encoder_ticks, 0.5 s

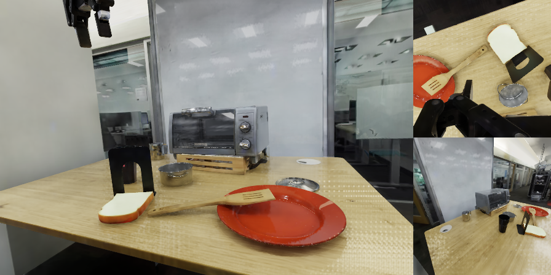R joints -6 -41 -9 -141 -3 108 0, 360 -98 390, 11 1 -99, 23 97 3, 88. Camera 79 -474 246, 88 46 -13, 45 -89 -7
1977,1585,1951,442,2014,3282,2048,88

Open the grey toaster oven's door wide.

1957,1921,1960,724,2203,3342,2301,88
